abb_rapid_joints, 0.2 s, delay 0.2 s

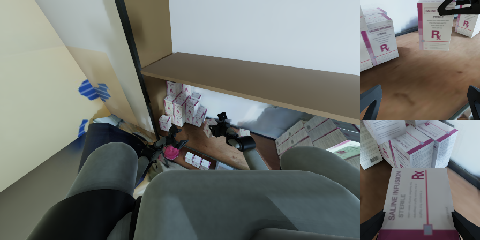R joints 26 29 1 -137 12 40 -13, 510 -166 139, 81 32 -48, 37 -93 1, 56. L joints 22 35 -11 -116 9 -2 -43, 452 36 107, 46 -86 -22, -88 -47 -1, 89. Torso joints 680. Base. Camera 65 62 657, 69 0 -72, 0 -100 0
T_ROB_R: MoveAbsJ [25.9,29.1,1.3,-136.8,12.1,39.9,-13.1], vmax, fine, tool0;
T_ROB_R: g_MoveTo 56.4;
T_ROB_L: MoveAbsJ [22.1,35.2,-11.3,-116.2,8.8,-2.2,-43.0], vmax, fine, tool0;
T_ROB_L: g_MoveTo 89.5;
Set_torso [680.0];
Set_base [0.0,0.0,0.0];

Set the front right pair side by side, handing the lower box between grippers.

T_ROB_R: MoveAbsJ [28.3,25.0,2.4,-138.4,12.1,42.0,-6.6], vmax, fine, tool0;
T_ROB_R: g_MoveTo 51.0;
T_ROB_L: MoveAbsJ [23.9,40.9,-4.6,-115.7,16.5,-8.0,-50.9], vmax, fine, tool0;
T_ROB_L: g_MoveTo 90.0;
Set_base [-0.1,0.0,0.0];
